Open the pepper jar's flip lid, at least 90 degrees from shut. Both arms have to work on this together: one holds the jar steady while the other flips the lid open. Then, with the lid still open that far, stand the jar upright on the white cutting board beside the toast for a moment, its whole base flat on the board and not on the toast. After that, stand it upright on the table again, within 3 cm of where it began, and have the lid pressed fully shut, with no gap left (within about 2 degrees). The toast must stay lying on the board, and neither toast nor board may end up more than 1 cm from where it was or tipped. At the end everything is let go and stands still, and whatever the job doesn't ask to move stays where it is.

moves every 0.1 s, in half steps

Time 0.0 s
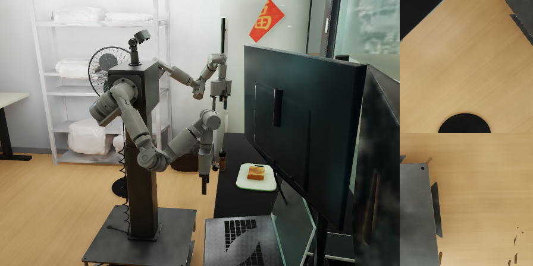C520 R506682588499600501487501401094e460641563 L532656797495600496426494433094e502621836

R515498510499488494482 L509502487496504496481
R528498519499478490481 L517500472493508493481
R555494538500460482491 L530504448487516487491e499488512
R577490558501444474500e513476494 L540508427480522482500e497494512
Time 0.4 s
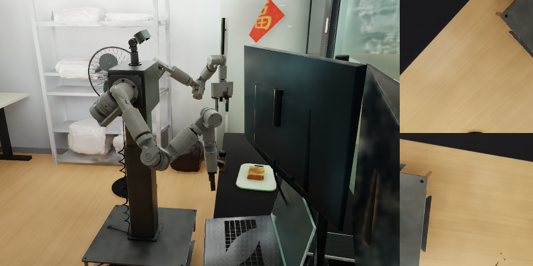C520 R514681592507600501506501400078e461640564 L536658790500600490421494439077e502621836

R582490571506440467500e505482489 L541510417474522479500
R581488580512436464500 L542512403469524477500
R566492587516442466500 L535516400468522479500
R552494589521448468500 L529518400466520482500
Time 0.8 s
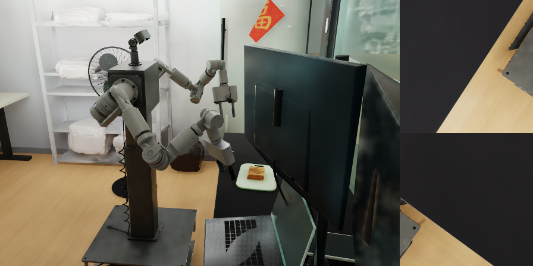C520 R533678612532592521556500417077e460640564 L545661768513592464410496457076e498630834

R534498591525454471500 L523520401464516484500
R518498593527460473500 L517522400464514484500
R506500594527466475500 L509524400464512484500
R499504597530470477500 L503526403464510486500
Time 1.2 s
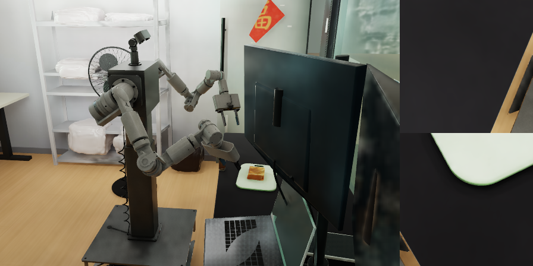C520 R538677633541577550578499438077e453649566 L548666746519576438405497468076e490644830

R489506598534474478500 L495528404464508486500
R485506596534480480500 L487530403462506486500
R479508597534486482500 L475532404462506488500
R473508598534490482500 L468532407463504490500
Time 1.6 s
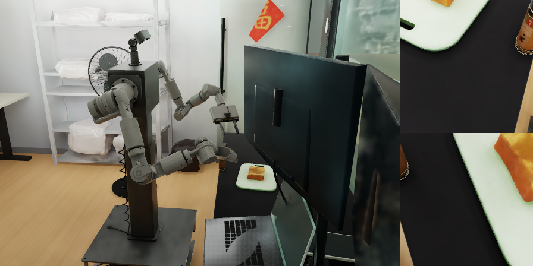C520 R536678654543554573586498450077e443660574 L545672725522553418404499473076e475661822

R468510592532492484500 L457532416465502490500
R465510586531494487500 L447532421469500491500
R462510575527498489500 L445528436473500493500
R461508563523500491500 L444522446477500494500
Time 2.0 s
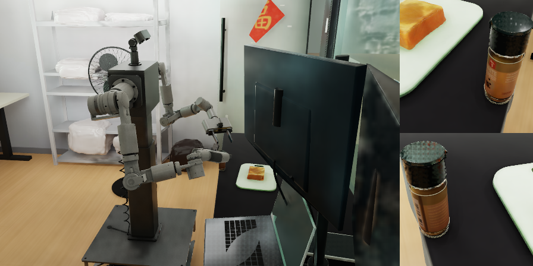C520 R529679671546532583588498452077e430670585 L534679710526532409404500473076e457672815

R471506544516498496500e460518525 L458514462486500498500
R479504526510498499500e477508513 L471508477490500497500
R489500511 L489502489
R492502505 L496500496
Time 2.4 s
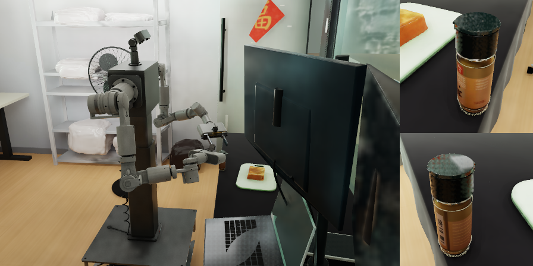C520 R526680676546526585588499452077e425672589 L528681707526526407404500473076e449675813

R494500501 L500498498
R496500500 L502498498
L502496496
L502496496
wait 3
R501514508 L496500496500500504460
R502528518 L491502495499502508460
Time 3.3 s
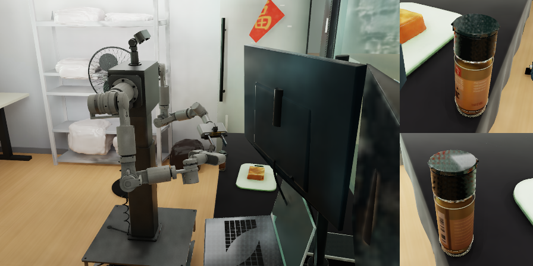C520 R526682677546526585588499453077e425673590 L528681706525526407404498473058e449675812

R506540532 L485506490497504512460
R510550539 L480506482498504516460
R513548543 L479506478498504518462
R517544542 L481508474496504521475
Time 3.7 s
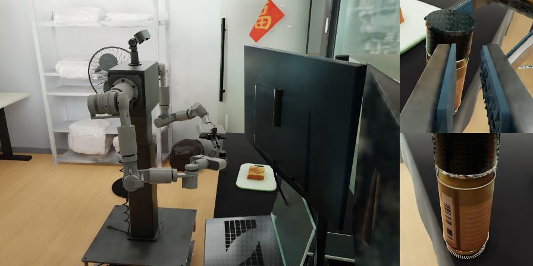C520 R528693685545526585588500453077e426674599 L524682702519527406404485476006e450675810

R517536540500502500478 L485508472496504521488
R516528536500502500478 L487508469496504521500
R511518527500500500488 L490510467496504521500
R508508517 L494510464496504519500
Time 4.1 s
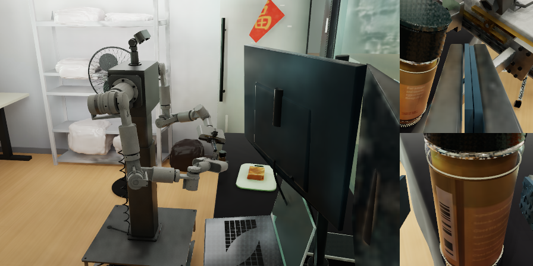C520 R531698692546526585588500452057e428674605 L521685695512527405407469479000e453674806

R505504508500500500460 L498506468496504517500
R502502502500500500460 L499506472498504514500
R500500500500500500460 L500504480499502510500
R500498500500500500464 L500502486499500506500
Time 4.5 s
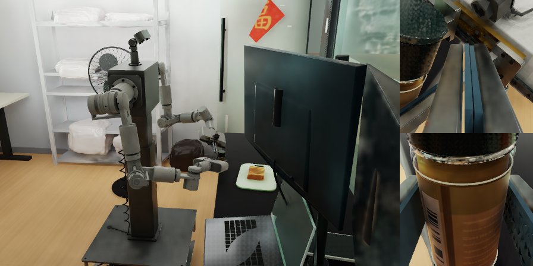C520 R531699693546526585588500452037e429674606 L521686690508526404410460482000e457673802

R500500500500500500464 L499502492
R500500500500500500464 Le507498507
Le507498509
hold
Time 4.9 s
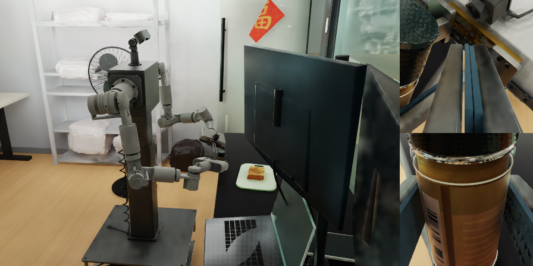C520 R531699693546526585588500452037e429674606 L521686689507526404411459482000e457673802

hold
hold
L506504495
L511508493
L513504494
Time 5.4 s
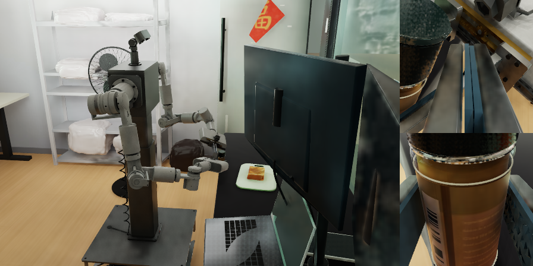C520 R531699693546526585588500452037e429674606 L522687688507526404411459482000e459673802

L513500494
L508496497
L504492500
L502486500499498512500
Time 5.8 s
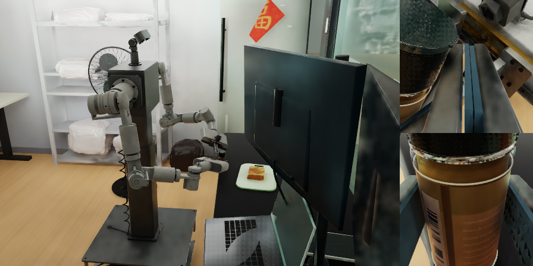C520 R532699693547526585588500452037e429674606 L523687688506526404412456482000e460672801

L500482500497494527500e509496505
L504480500497492530500
L508480501498492532500
L514480500499492526500
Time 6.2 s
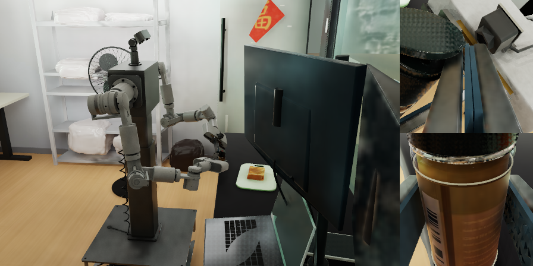C520 R532699693547526585588500452037e429674606 L525682688506526404426436478000e462671801

L516480500498494520500
L522484500499498510500
L526486497
L528492497
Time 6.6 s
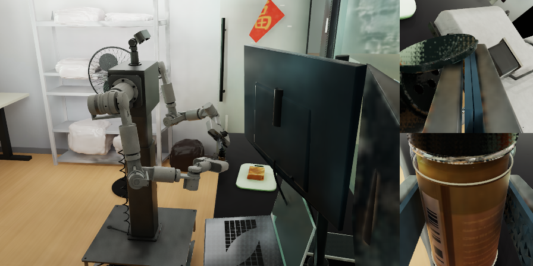C520 R532699693547526585588500452037e429674606 L530679688507526404431432477000e467669799

L528496497
L524498497e525486507
L518500500e521488510
L512502503
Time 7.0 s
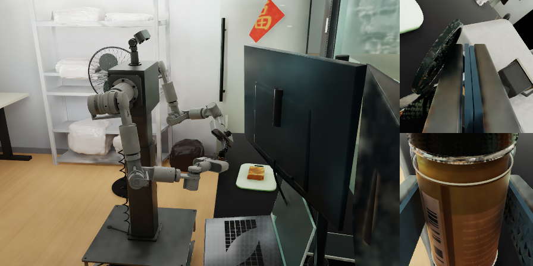C520 R532699693547526585588500452037e429674606 L534679687506526404431432477000e471667800

L506500503
L500498522500504484500
L496498539502508468500
L503498548505512451500
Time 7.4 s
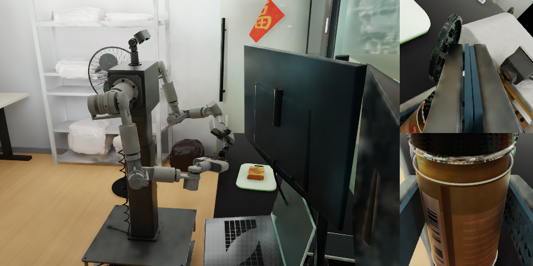C520 R532699693547526585588500452037e429674606 L535678693507526404418446480000e471666804

L510498553505516439500
L525498544503516439500
L536498530503516439500
L532498517503512455500
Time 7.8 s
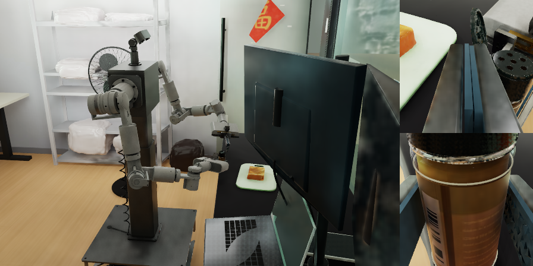C520 R532699693547526585588500452037e429674606 L540678701507525404401490490000e474664810

L527498507503508470500
L514498502502504486500
hold
hold
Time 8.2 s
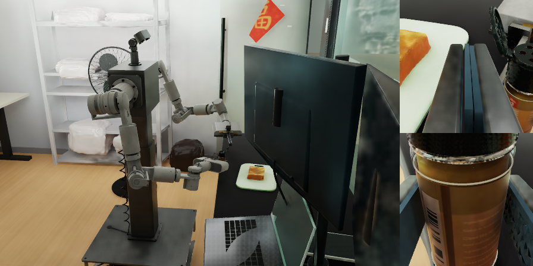C520 R532699693547526585588500452037e429674606 L543678702507526404400500493000e477663810

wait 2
R500494500
R500486500
R508478499
R516472498
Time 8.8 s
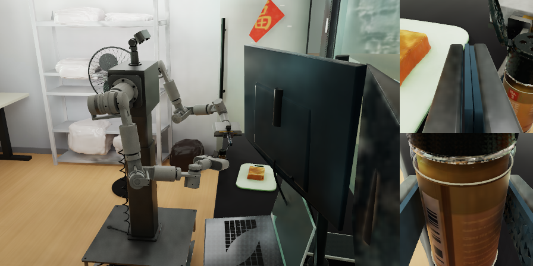C520 R533695693546526585588500452037e430673606 L543678702507526404400500493000e477663810

R536478498500506500490
R554488498500510500490
R570494500500512500490
R582496499500514500490
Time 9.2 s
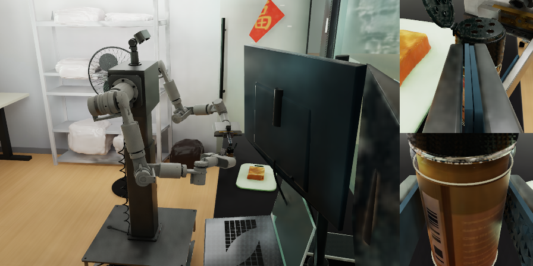C520 R545693693552526581584501446037e437671609 L543678702507526404400500493000e477663810

R586496498500514498490
R586496498500512498490
R576500500502512500490
R568502500502512500490
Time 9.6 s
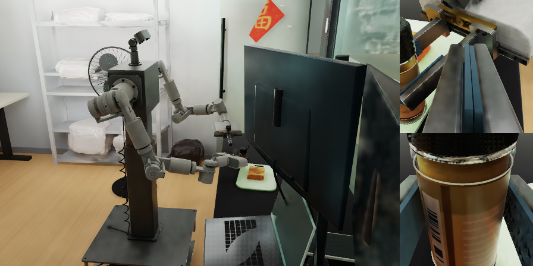C520 R562694692560526576579500438037e448666616 L543678702507526404400500493000e477663810

R548502501500508500490
R534500500
R518504500502502500490
R508504499
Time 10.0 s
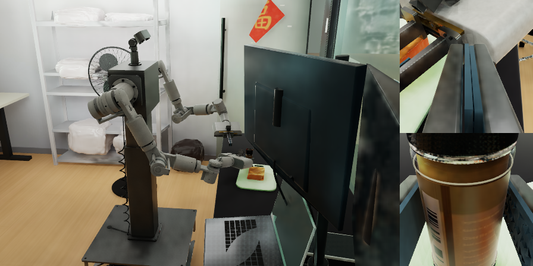C520 R569695692562526574576499435037e453662620 L543678702507526404400500493000e477663810

R502508500
R500510500
R500504500500500500517
R500502500500500500517
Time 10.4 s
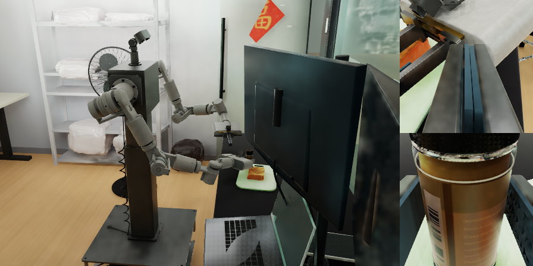C520 R569696692562525574576500435046e453662621 L543678702507526404400500493000e477663810

R500502500500500500513
hold
hold
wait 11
R500500500500500500460
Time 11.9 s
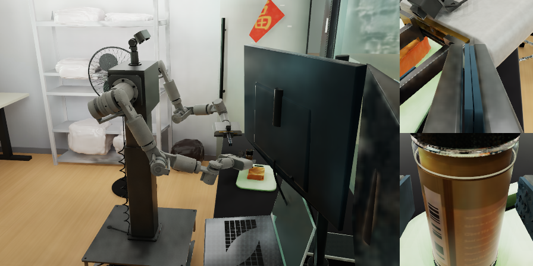C520 R569696692562526574576500435047e453662621 L543678702507526404400500493000e477663810

R500498500500500500460
R500498502500500500460
R500502500500500500464
R500500500500500500464
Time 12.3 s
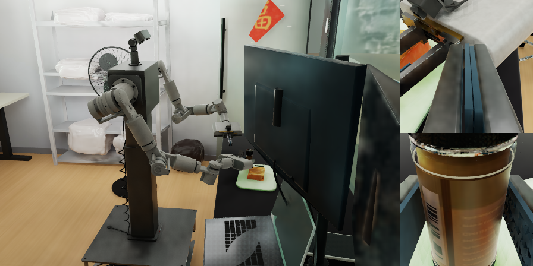C520 R569696692562526574576500435037e453662621 L543678702507526404400500493000e477663810

R500498500500500500464
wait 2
R500492500
R500486500
R492488501
R486494500498498500490
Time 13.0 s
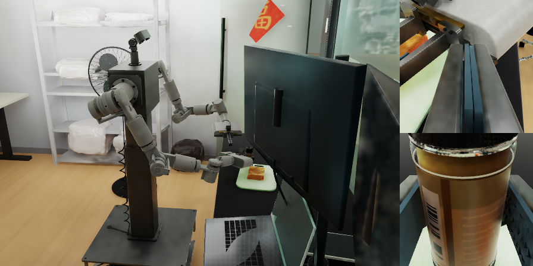C520 R568693692562525574577500436037e451663619 L543678702507526404400500493000e477663810

R464496500498494500490
R446494502500492500490
R428500502500488500490
R418502501500486500490
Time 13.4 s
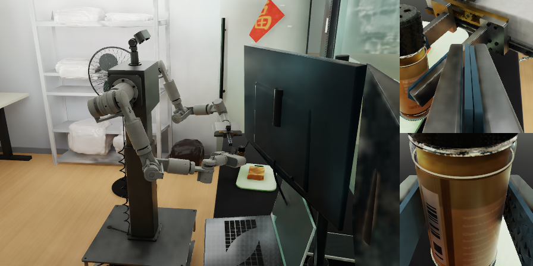C520 R556692693557525578581500441037e444668614 L543678702507526404400500493000e477663810

R413504500498486500490
R413504500498486500490
R424508500500488500490
R432510502500490500490
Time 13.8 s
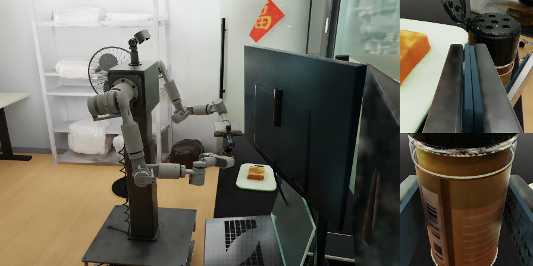C520 R538693693549526583586499449037e434672607 L543678702507526404400500493000e477663810

R450514502500492500490
R468520500
R482520500
R492520501
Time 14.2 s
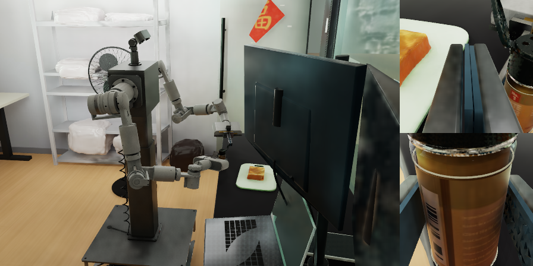C520 R532697693546526585588499452037e429674606 L543678702507526404400500493000e477663810

R498514500
R500510500
R500504500
hold
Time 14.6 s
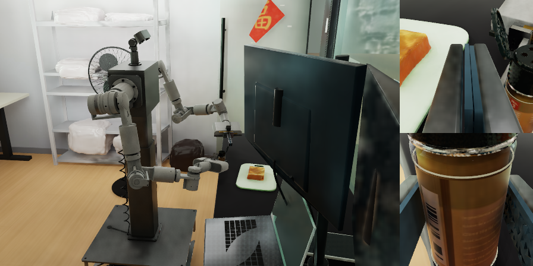C520 R532699693546526585588499452037e429674606 L543678702507526404400500493000e477663809

hold
hold
L500508478
L501516458
L502512443
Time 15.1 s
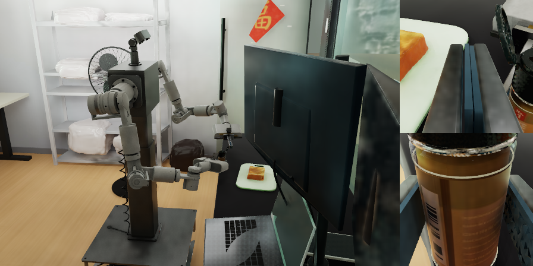C520 R532699693546526585588499452037e429674607 L543680696507526404400499492000e477663806

L503506439
L488496461
L474488483
L469488493
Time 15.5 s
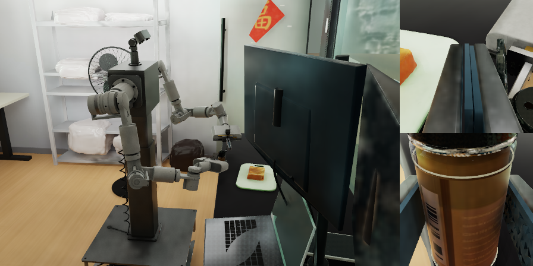C520 R532699693546526585588499452037e429674607 L540678688507526404400499493000e476663801

L470488499
L468496504
L468500504
L468512504
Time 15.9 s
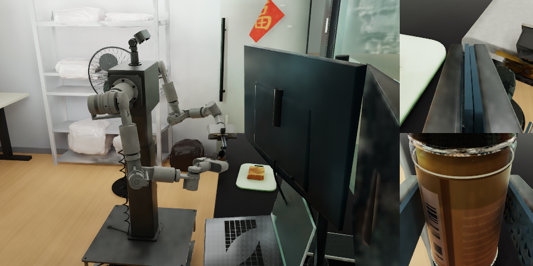C520 R532699693546526585588499452037e429674607 L533677689507526404400499493000e472666803

L466520504
L478518502
L490514501
L496510500
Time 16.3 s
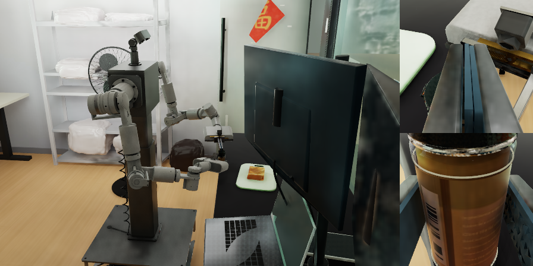C520 R532699693546526585588499452037e429674607 L529680689507526404400500493000e468669804

L498510500
L500506500
hold
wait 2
L498494500
